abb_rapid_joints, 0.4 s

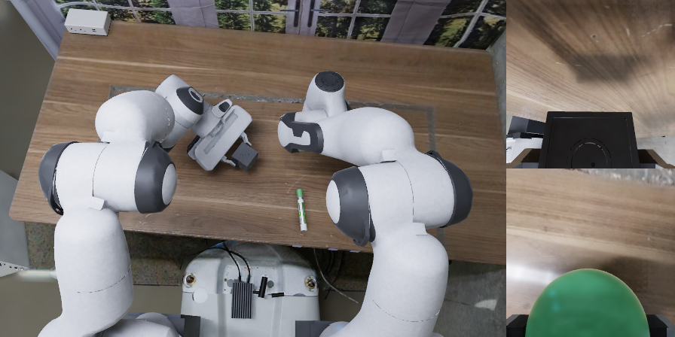R joints 5 37 3 -113 -3 150 47, 600 -165 52, 0 0 -100, 14 -99 0, 68. L joints -2 42 -6 -105 -50 104 15, 509 44 83, -47 -73 -49, 83 -56 3, 52. Camera 61 -1 1163, 35 1 -94, 4 -100 1
T_ROB_R: MoveAbsJ [5.3,36.5,2.8,-113.4,-3.1,149.8,47.0], vmax, fine, tool0;
T_ROB_R: g_MoveTo 68.0;
T_ROB_L: MoveAbsJ [-1.6,42.2,-5.5,-104.9,-49.6,103.5,15.2], vmax, fine, tool0;
T_ROB_L: g_MoveTo 52.4;

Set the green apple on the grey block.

T_ROB_R: MoveAbsJ [5.8,31.0,4.0,-114.8,-3.5,145.7,45.6], vmax, fine, tool0;
T_ROB_R: g_MoveTo 59.6;
T_ROB_L: MoveAbsJ [-1.3,42.7,-10.0,-107.4,-74.1,121.2,9.1], vmax, fine, tool0;
T_ROB_L: g_MoveTo 48.2;
